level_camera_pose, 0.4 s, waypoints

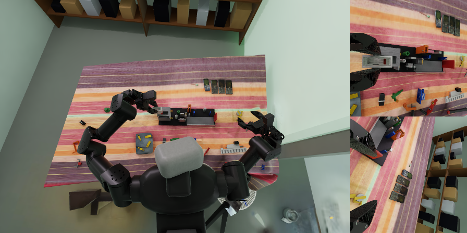R 422 1036 336, -36 56 75, 91 1 42, 92. L -138 1046 377, 49 87 1, 2 0 -100, 27. Camera 1286, -1 96 30, 100 2 0
R605759334464556575591501542092 L466762344549587501502500400027

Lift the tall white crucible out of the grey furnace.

L453763341549587503506500400001
